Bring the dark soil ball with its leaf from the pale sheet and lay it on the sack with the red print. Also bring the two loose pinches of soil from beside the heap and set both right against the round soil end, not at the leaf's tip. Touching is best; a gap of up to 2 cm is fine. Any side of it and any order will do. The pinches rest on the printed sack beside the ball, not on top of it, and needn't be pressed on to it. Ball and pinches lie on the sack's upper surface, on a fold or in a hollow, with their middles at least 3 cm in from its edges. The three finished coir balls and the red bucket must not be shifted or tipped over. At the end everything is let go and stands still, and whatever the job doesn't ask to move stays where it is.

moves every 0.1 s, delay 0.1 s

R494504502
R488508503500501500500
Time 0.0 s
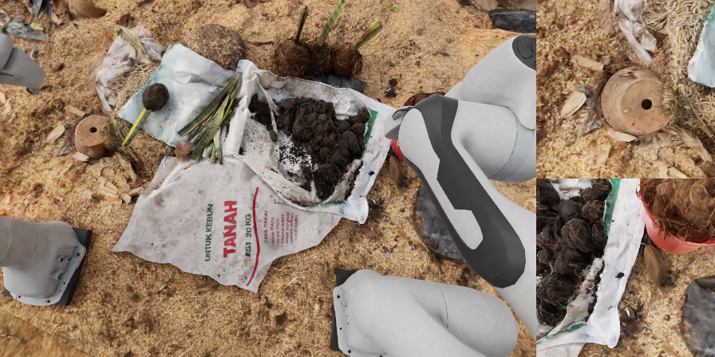C575 R581655311499600498599501486077e564569198 L363657344500600497599500487078e347568232

R476516506500503500495
R466525509500504500495
R468526508499504500500
R465530509499504500495
R464531510499505501494
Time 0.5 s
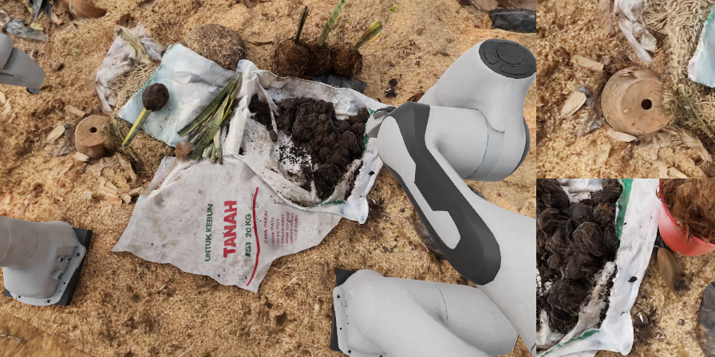C575 R572660313500600500599500483067e565568201 L363657344500600497599500487078e347568232

R461533511499506501500
R471526508499504501500
R470527508498504501494
R468528508499505501495
R462531510499506501500
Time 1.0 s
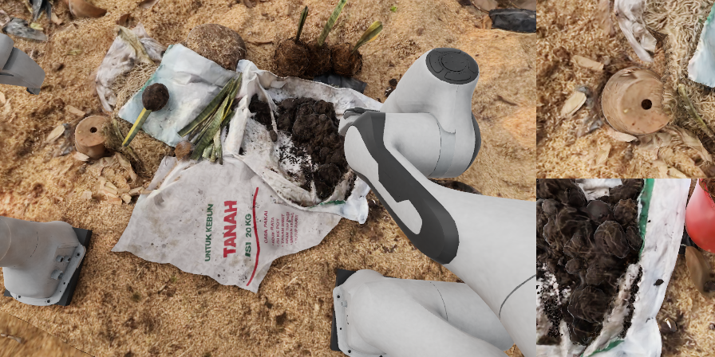C575 R562668316500600500598500479058e565566208 L363657344500600497599500487078e347568232

R470525507499505501500
R468527508498504501494
R467527509499505501495
R462529512499505501500
R469524510499504501500
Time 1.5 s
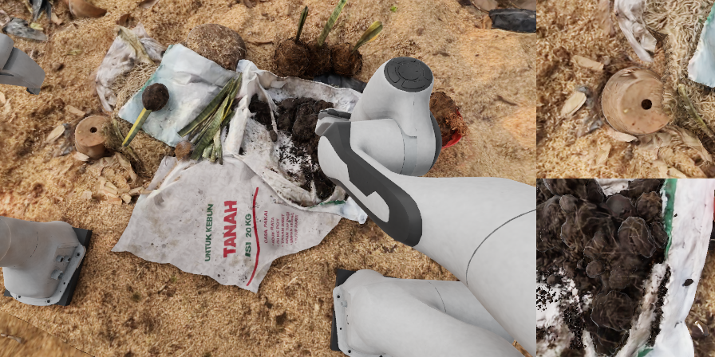C575 R549676319501600501597500474055e564563219 L363657344500600497599500487078e347568232

R467526511498504501494
R466528512498505501495
R461531514498506501496
R469525511498504501500
R469529511498504501494
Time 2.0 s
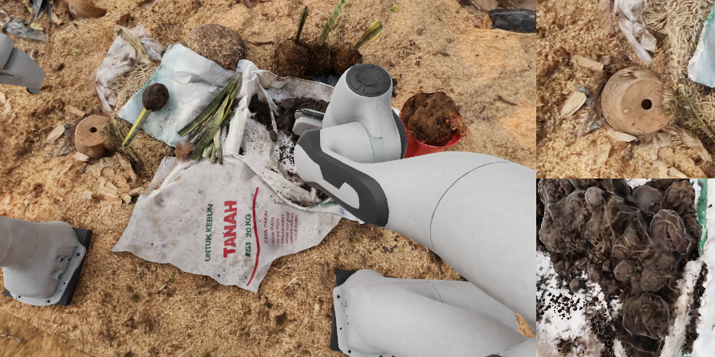C575 R539684322501600501595500470045e562562229 L363657344500600497599500487078e347568232

R471531512499504501500
R471532512499504500500
R473532511499503500495
R477530510498503500495
R481526510
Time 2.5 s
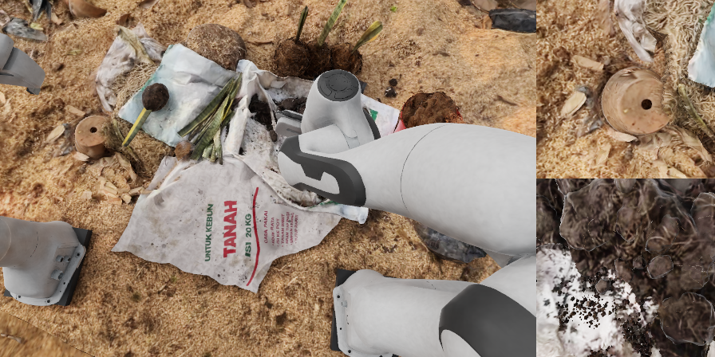C575 R529692325500600501594501465037e561563243 L363657344500600497599500487078e347568232

R485522509499502500500
R487518507
R489514505
R491513504500501499496
R491512504
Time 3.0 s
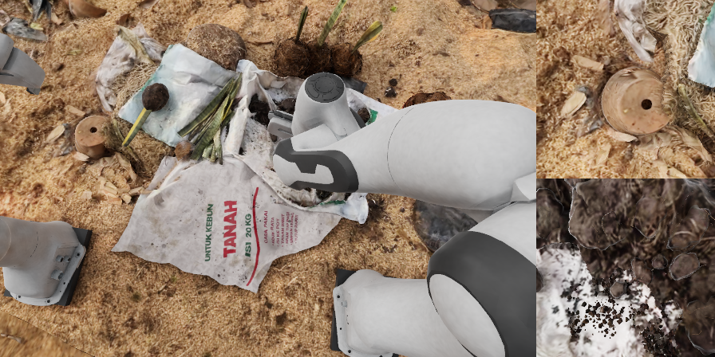C575 R525698327499600500593501463037e560565252 L363657344500600497599500487078e347568232

R491513504
R491514504500501500505
R493512504
R495510503
R497508503
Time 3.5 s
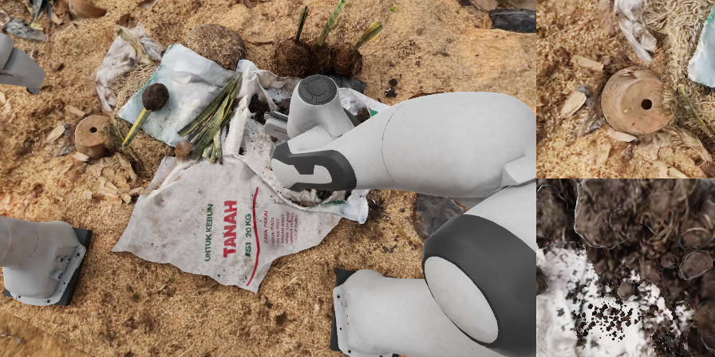C575 R523701327500600501593500462032e560566256 L363657344500600497599500487078e347568232

R498506503
R498506502
R499506502
R499505502
R499504502
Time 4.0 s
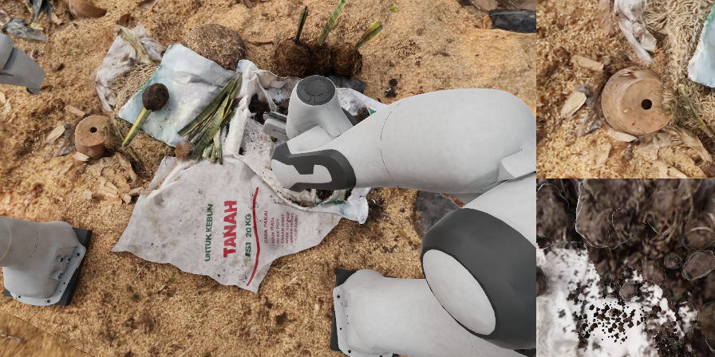C575 R522701328500600501593500462032e560567257 L363657344500600497599500487078e347568232

R500503502
hold
hold
hold
R500498499
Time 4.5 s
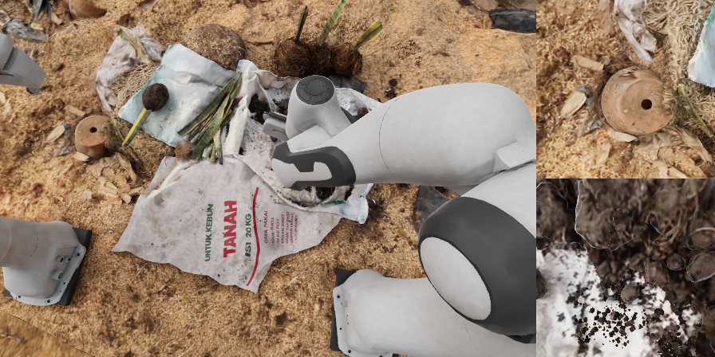C575 R522703328500600500593500462032e560568260 L363657344500600497599500487078e347568232

R500498499
R500498499
R501498499
R501498499
R501498499
R503505502500499500500
R505512505500498500500
R508526511500495500500
R509539515499493500500
R505537513498495501500
R502541512497496501500
R499540511498497501500
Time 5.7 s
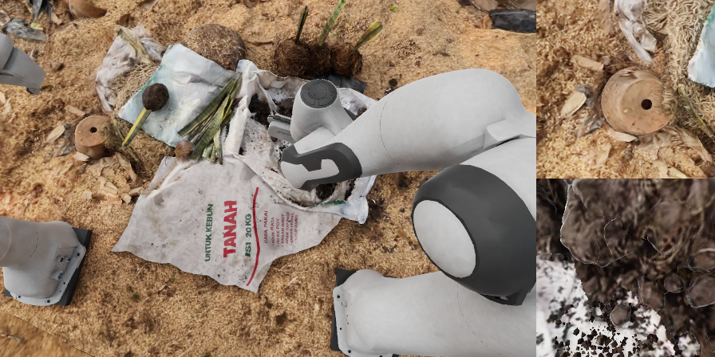C575 R526710331501600501595500468032e561571266 L363657344500600497599500487078e347568232

R498532508
R497530506
R497527504
R497524503
R497521503
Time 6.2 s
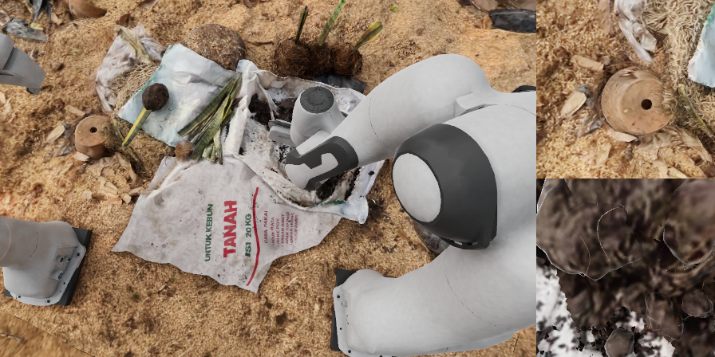C575 R526720333501600500595500470032e559577277 L363657344500600497599500487078e347568232

R497519503
R498517503
R498515503
R498512502
R498512502
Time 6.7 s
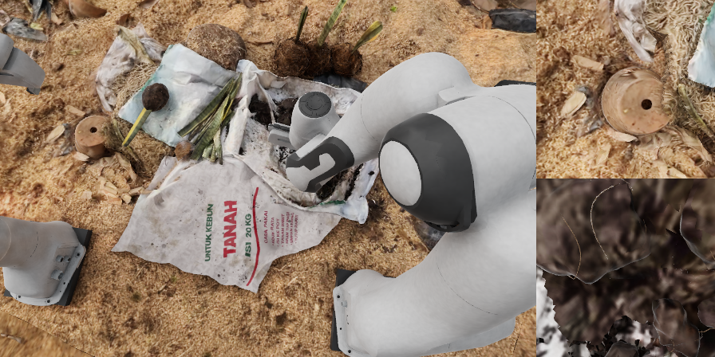C575 R526725333501600500595499470032e558580281 L363657344500600497599500487078e347568232

R498513502
R498512502
R498510502
R498508502
R499507502
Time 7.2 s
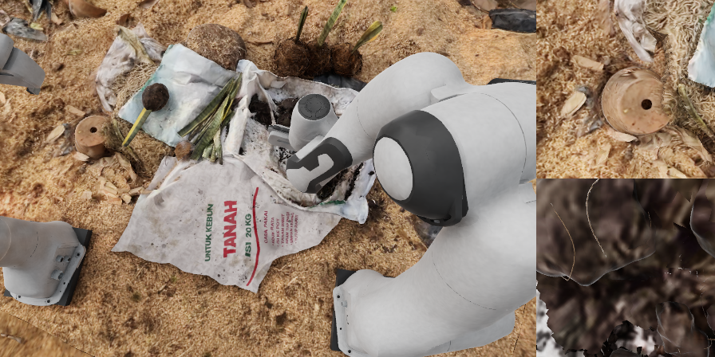C575 R526727333501600500595499470032e557581283 L363657344500600497599500487078e347568232

R499507502
R499507502
R499506502
R499506502500500501495
R499505502500500500495
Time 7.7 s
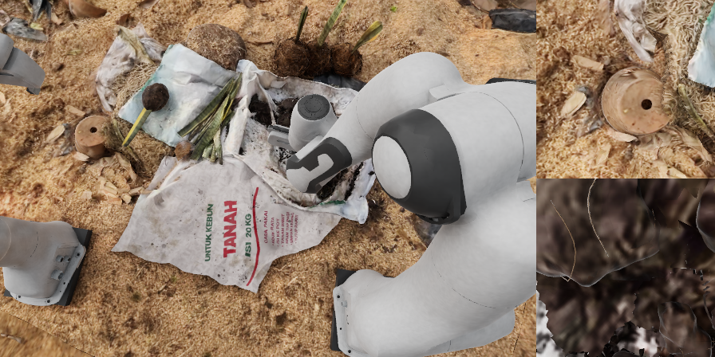C575 R526728333500600500595500470031e557582283 L363657344500600497599500487078e347568232

R500503502500500500495
R501500501500500500495
R501496500500500500495
R501495499500500500495
R501495498500500500495
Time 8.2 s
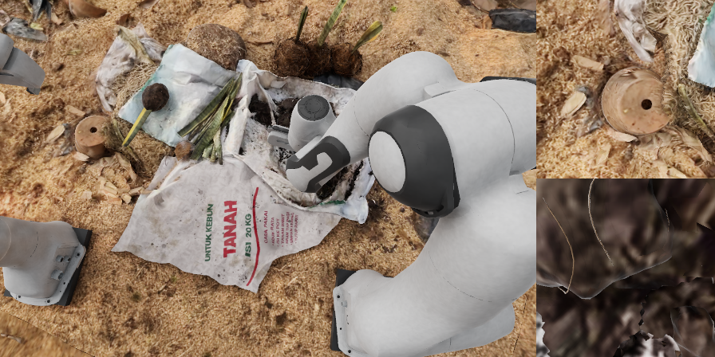C575 R525730334500600500595500470018e556584285 L363657344500600497599500487078e347568232

R502495498500500500495
R501495498500500500495
R501495498500500500495
R501495498500500500495
R501495497500500500509
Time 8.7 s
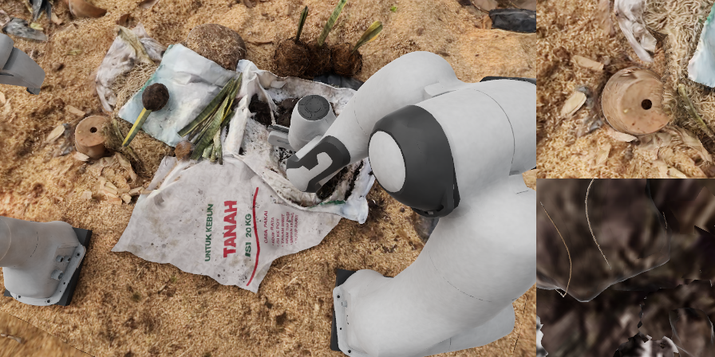C575 R526730334500600500595500470016e556584285 L363657344500600497599500487078e347568232

R501495497
R501495497
R501495497
R501495497
R501495497
R501495497
R501495497
R501495498
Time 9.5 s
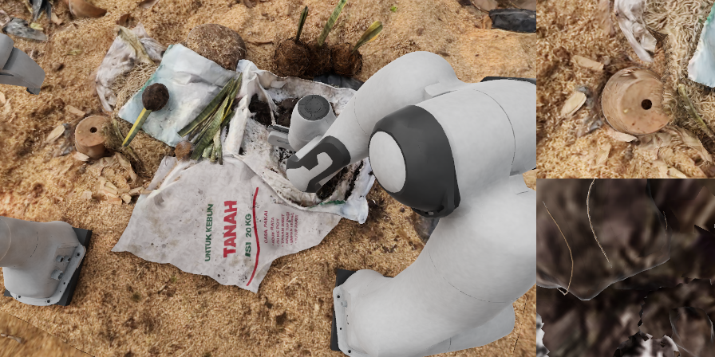C575 R526730334500600500595500470016e557583285 L363657344500600497599500487078e347568232

R501496498
R501498499
hold
hold
hold
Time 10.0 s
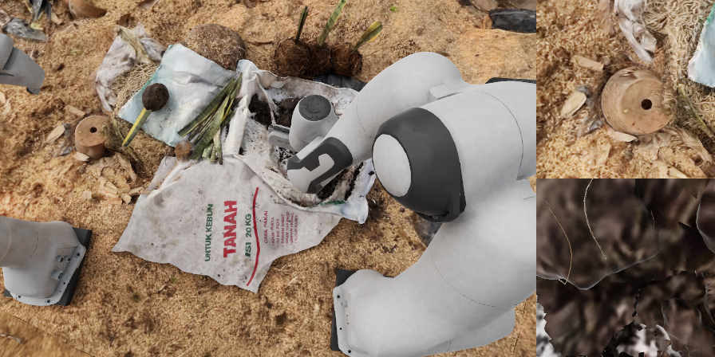C575 R526728333500600501595500470016e557582283 L363657344500600497599500487078e347568232

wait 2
R499501501
R499501501
R499501501
R499501502
R499494502
R499486502
R499472502500497500500
R500460502500495500500
R500446499500488500500
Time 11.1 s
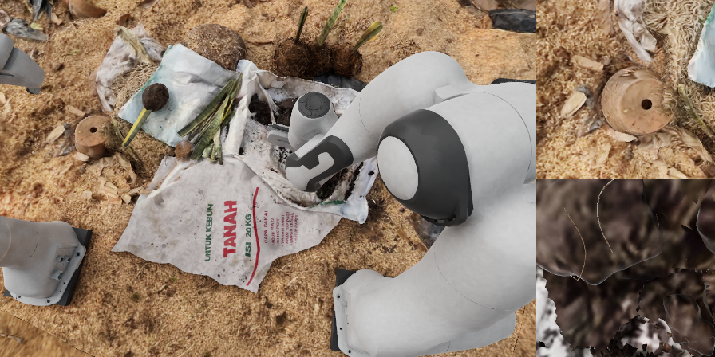C575 R525725334500600500596500471016e558580281 L363657344500600497599500487078e347568232

R499437494501483500500
R493437485501478499500
R488441477502476499500
R481455469502476499500
R476467465501478499500
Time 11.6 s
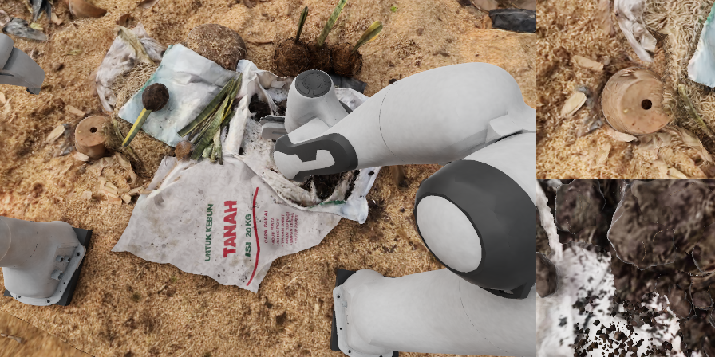C575 R521705332499600499600501494016e561570265 L363657344500600497599500487078e347568232

R478479467501482499500
R476486468501483500500
R473490468501484500500
R469492467501483500500
R477493475501488500500
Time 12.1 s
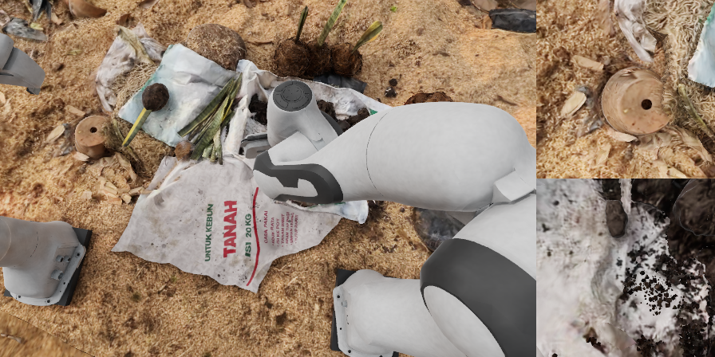C575 R510698320500600499598500518016e558566253 L363657344500600497599500487078e347568232

R476492474501488500500
R475491473502487500500
R470491470502485500500
R477492476502488500500
R476491474501488500500
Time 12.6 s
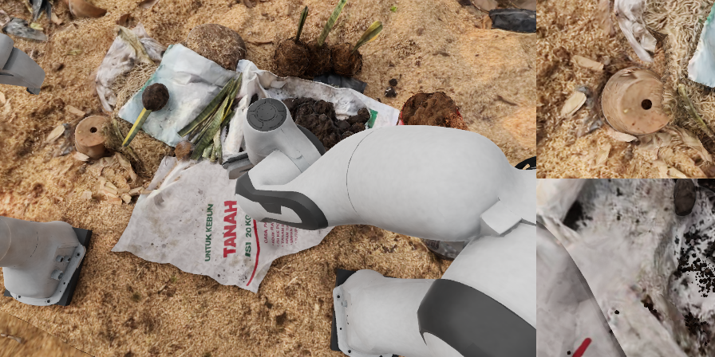C575 R500697311500600499594500534016e555565248 L363657344500600497599500487078e347568232

R475491473501487501500
R472491472501486501500
R476491477502488501500
R479491479502490500500
R482492483502491500500
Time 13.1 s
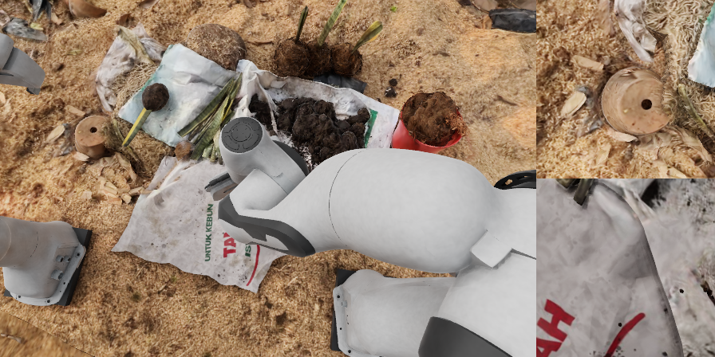C575 R490695301500600499588500548016e553565245 L363657344500600497599500487078e347568232

R483492486501492501500
R484492488501492501500
R486492490501494501500
R487493493501495501500
R488493494501496501500
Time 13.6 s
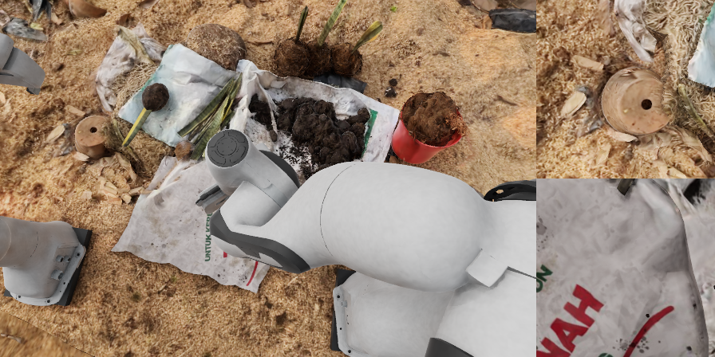C575 R485694296501600499583500556016e552565243 L363657344500600497599500487078e347568232

R488493494501496501500
R488493494501496501500
R488493494501496501500
R490493495501496501500
R492494497
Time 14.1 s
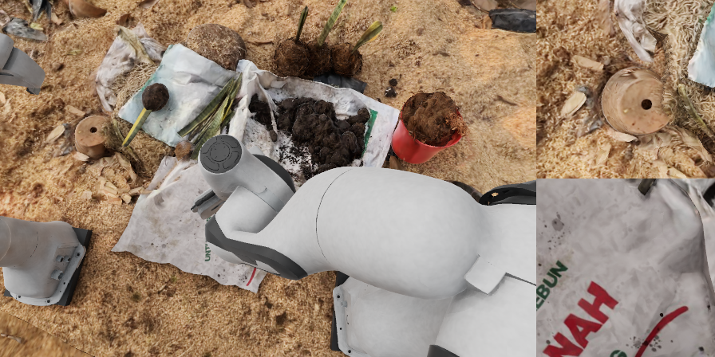C575 R483694293501600499581500559016e552565242 L363657344500600497599500487078e347568232

R494494499
R495494500
R495494501
R495494501
R496495500
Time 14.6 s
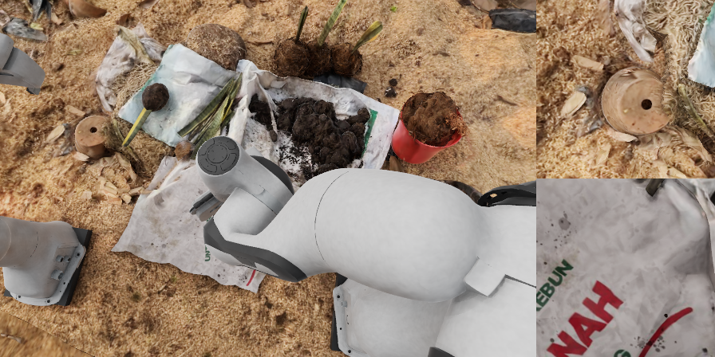C575 R482693293500600500579500561016e552565242 L363657344500600497599500487078e347568232

R498496500
R500498500
hold
R502501501
R502502501
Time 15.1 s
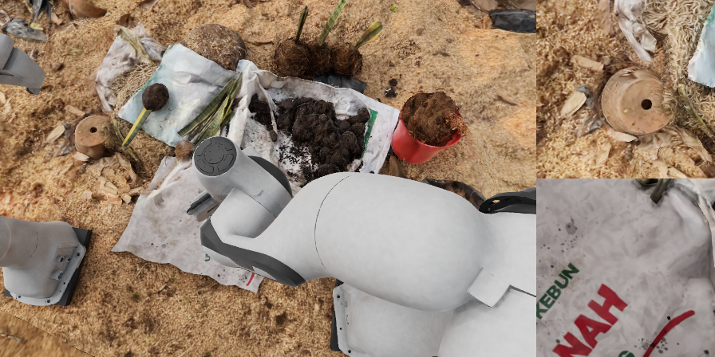C575 R481692293500600501579500561016e552564241 L363657344500600497599500487078e347568232

R501502500
hold
R500502499
R500502499
R500502499
hold
R497505493499495500500
R494507488499490500500
R488511480499484500500
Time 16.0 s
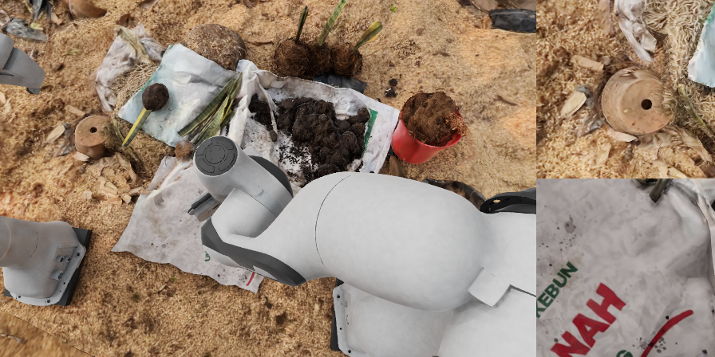C575 R481692292500600500578500563016e552564241 L363657344500600497599500487078e347568232

R484514475500479500500
R481517471500476501500
R479520471500474501500
R479521471499473501500
R479521473499475501500
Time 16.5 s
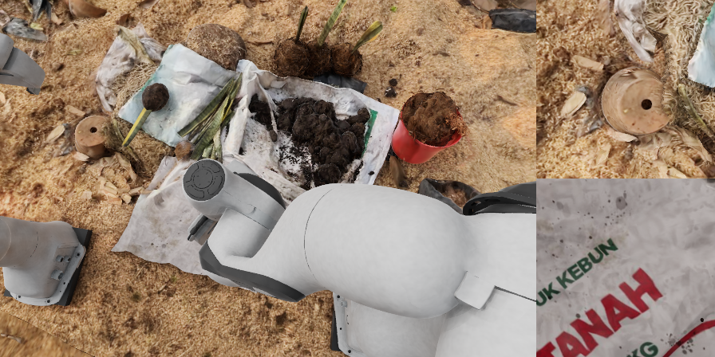C575 R477695283502600501559498581016e551565242 L363657344500600497599500487078e347568232

R482517480498481502500
R483515483498483502500
R484512486498485502500
R483511488499486502500
R483509489499488503500
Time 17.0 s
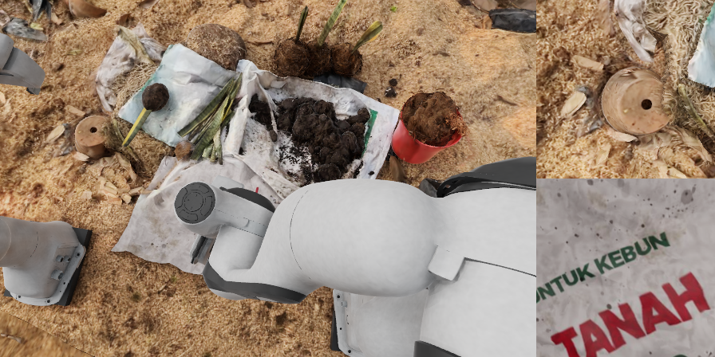C575 R474700275502600501539499592016e548566246 L363657344500600497599500487078e347568232

R484508491499490503500
R485507492499491503500
R485507493499492502500
R485507493498492502500
R485508493498492502500
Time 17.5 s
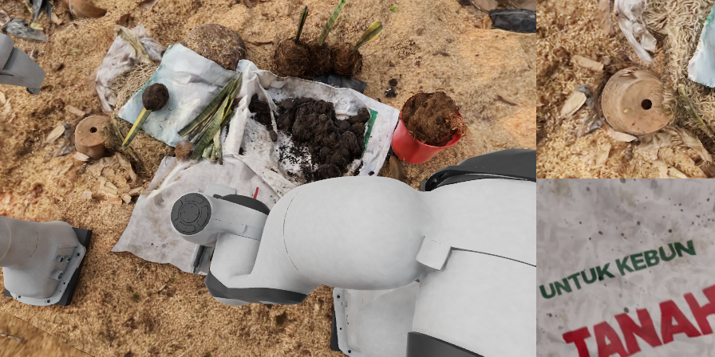C575 R472702272502600501529498596016e547567248 L363657344500600497599500487078e347568232

R486507495498493502500
R487506497499495502500
R488505499499497502500
R489504500499498502500
R490504501499498502500
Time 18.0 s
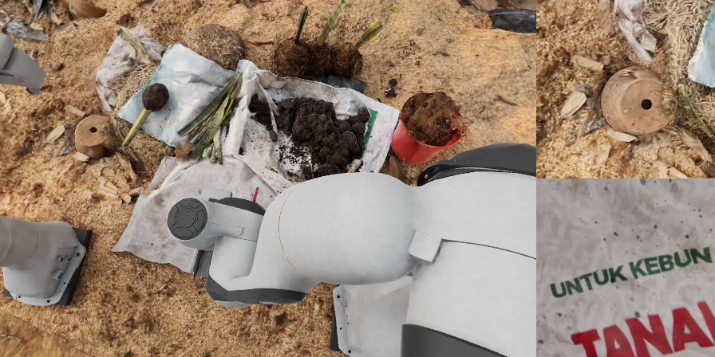C575 R470703270502600501523499597016e546568250 L363657344500600497599500487078e347568232

R491504501
R492504501
R494504501
R497502501
hold
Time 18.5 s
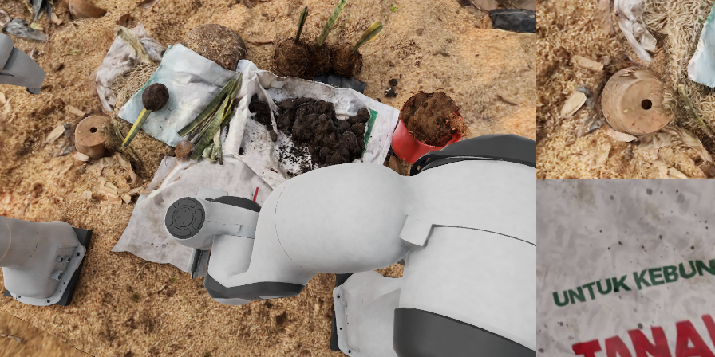C575 R468704270501600500521500598016e545569252 L363657344500600497599500487078e347568232

hold
R501498501
R502498501
R502498501
R502498501
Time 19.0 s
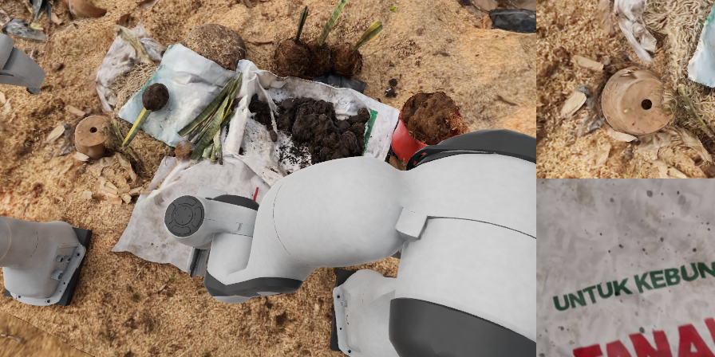C575 R467704270500600499522501598016e545569254 L363657344500600497599500487078e347568232

R502498500
R501498500
R501498499
R501498499
R501498500
R502498500
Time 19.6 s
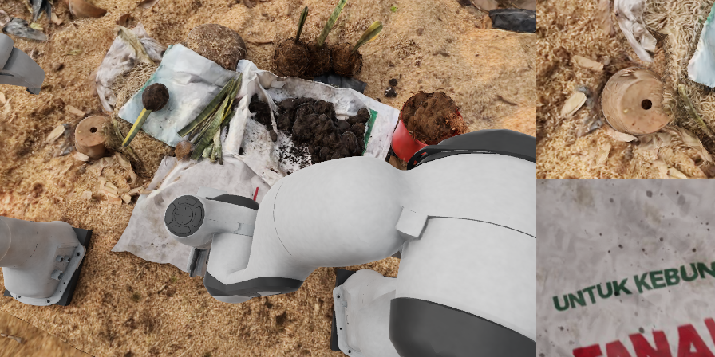C575 R467704270500600499521501598016e545569254 L363657344500600497599500487078e347568232

R502498501
R502499501
R502499500
R502499500
R502500499
R502500499
hold
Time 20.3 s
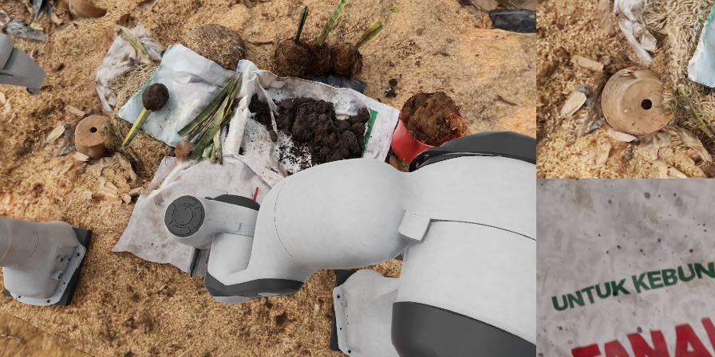C575 R468703270500600500521500598016e545569253 L363657344500600497599500487078e347568232

hold
hold
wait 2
R496505501
R492510502
R485520504
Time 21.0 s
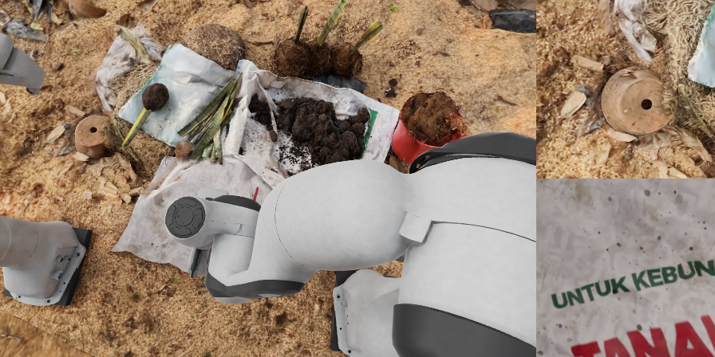C575 R468704270500600501521499598016e545569253 L363657344500600497599500487078e347568232

R478531505
R477540503496501501500
R479545501494501501500
R484541500494501500500
R488538500495501500500
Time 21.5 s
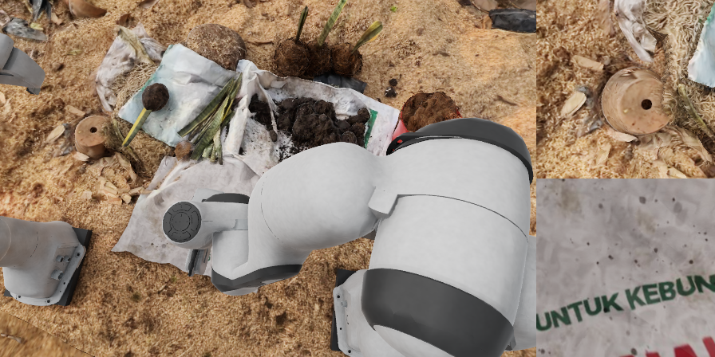C575 R465710272500600504521497598016e540573259 L363657344500600497599500487078e347568232

R490533501496500500500
R491529501
R492526501
R492524501
R492523501
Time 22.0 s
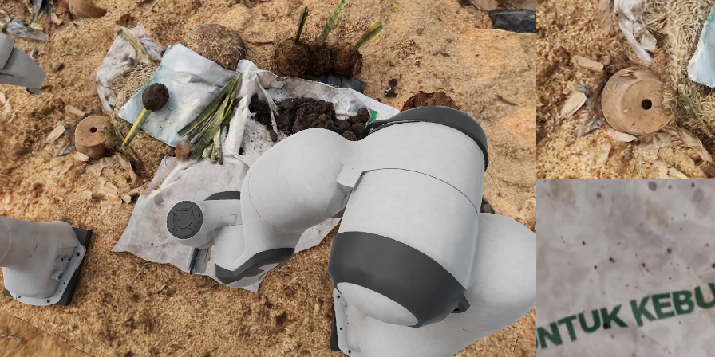C575 R464717272500600501521499598016e535577265 L363657344500600497599500487078e347568232

R493522500
R493523500
R493524501
R494522501
R494519501
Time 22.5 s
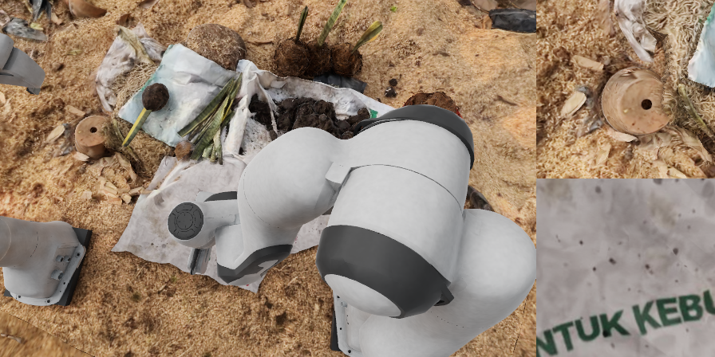C575 R464720271500600501521499598016e533579266 L363657344500600497599500487078e347568232

R494517501
R494515501
R494515501
R494515501499500500515
R495514501498500499515
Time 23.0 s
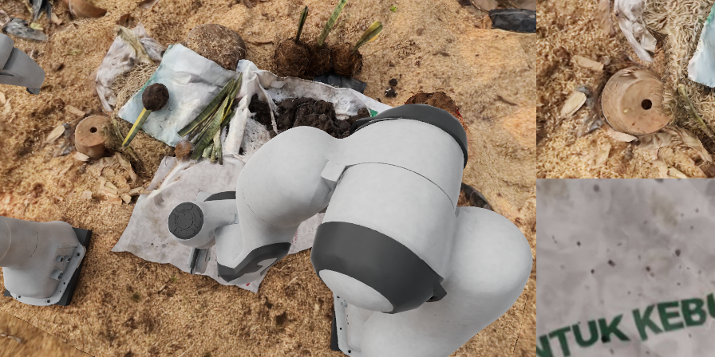C575 R463721272500600501521499598019e532580267 L363657344500600497599500487078e347568232

R496512500498501499509
R498507500
R499503500
hold
R501498500
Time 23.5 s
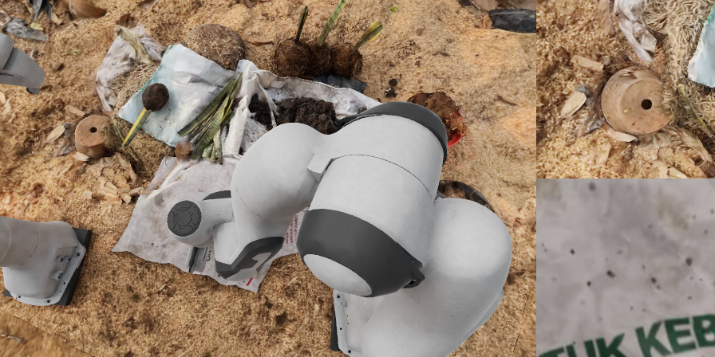C575 R462725272500600499522501597029e530583270 L363657344500600497599500487078e347568232

R502498500
R502498500
R502498500
R502498500
R502498500
R502498500
R502498500
R502498500
R502498500
R502498500
R502498500
R502498500
R502498500
R502498500
R501491500
R501484500
R501472500500498501500
R501463499500497501500
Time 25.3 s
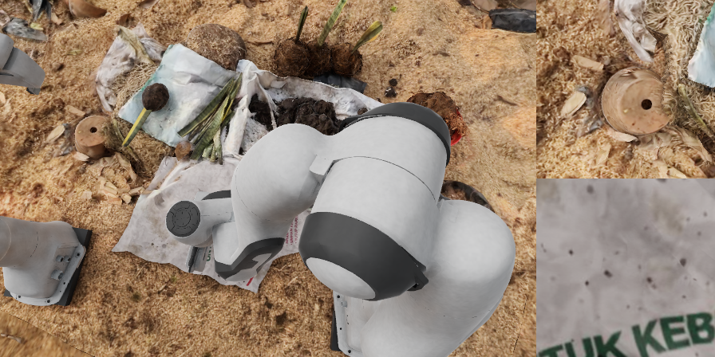C575 R462723272501600500522500598029e531582269 L363657344500600497599500487078e347568232

R506450506499490501505
R512442513499485500505
R520448524499483500506
R526458533500483500500
R529470535500484501500
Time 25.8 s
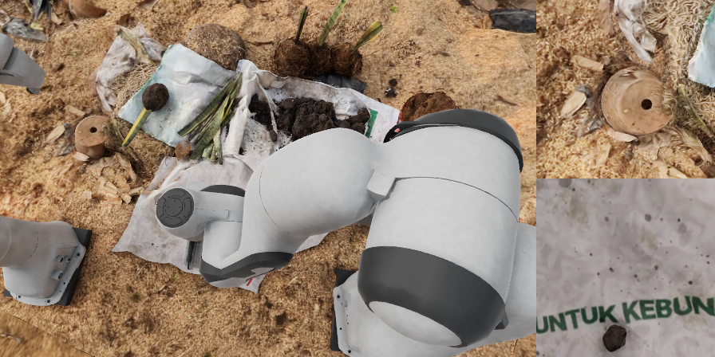C575 R463706276501600500509500600035e541573261 L363657344500600497599500487078e347568232

R529483536499485501500
R528491537499486501500
R526496537498487501500
R525498538498488502506
R524498538498488502506
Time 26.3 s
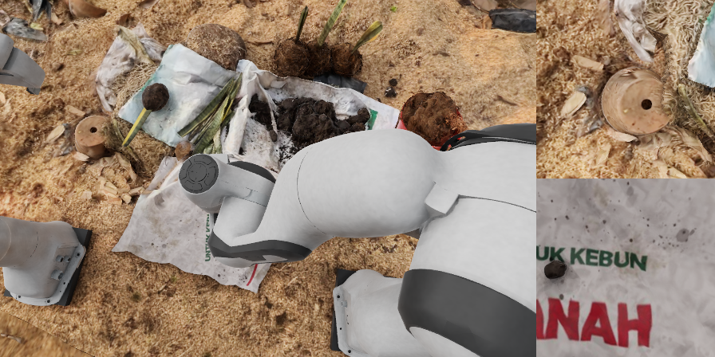C575 R475701290502600501491499600037e550568256 L363657344500600497599500487078e347568232

R523498539498488502500
R523498539498488502500
R523498541498488502500
R522497542498488502500
R522497543498488503506
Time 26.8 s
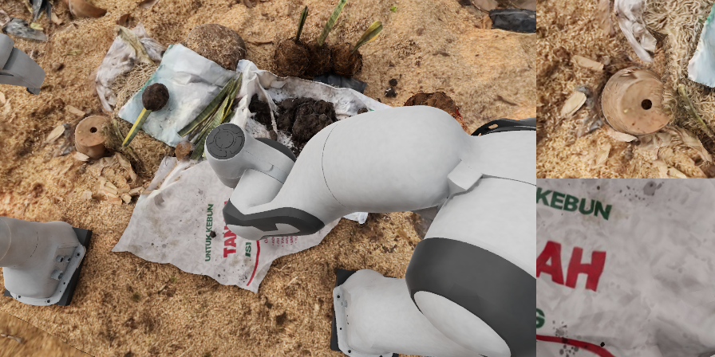C575 R486701304502600501477500597041e554568259 L363657344500600497599500487078e347568232

R521497545498487503506
R520498545498487503500
R519499545498488503500
R518501545498488503500
R517503546497487503500
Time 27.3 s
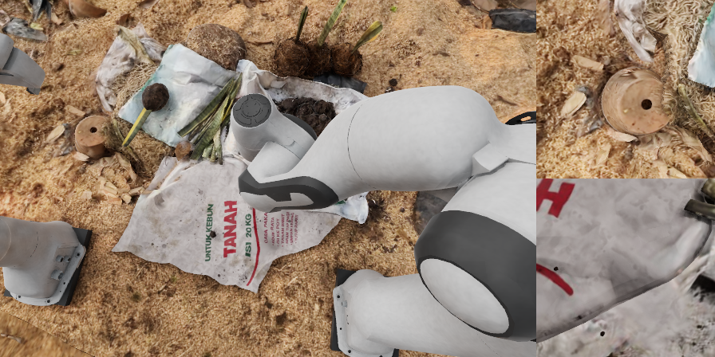C575 R497700319502600502463499593046e558569261 L363657344500600497599500487078e347568232

R516506548497487503505
R515508549497486503505
R512510547497487503500
R507511538496490503500
R503511533496491504500
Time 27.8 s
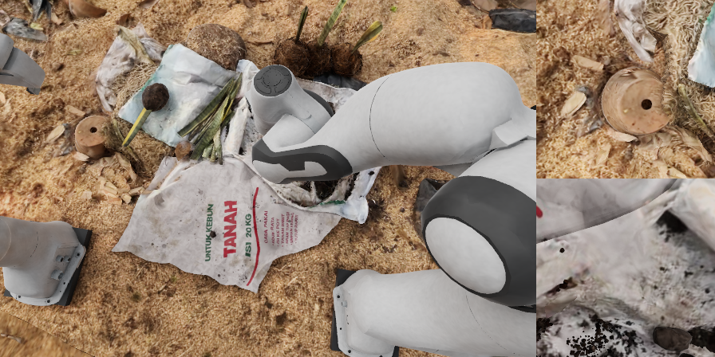C575 R506699333503600502451500587050e561570266 L363657344500600497599500487078e347568232

R501511530497492504500
R501510528498492504500
R501510526498493503500
R501509524498494503500
R499509520498495503500
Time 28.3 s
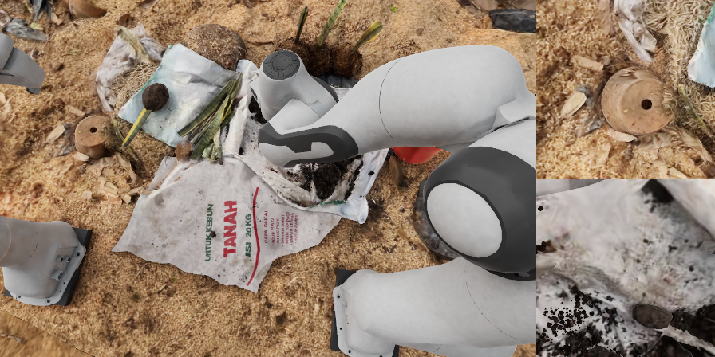C575 R509700341502600501445500583050e564573271 L363657344500600497599500487078e347568232

R499509519498495503500
R499509518498495503500
R499509519498495503500
R500509519498495503500
R499509517498496503500
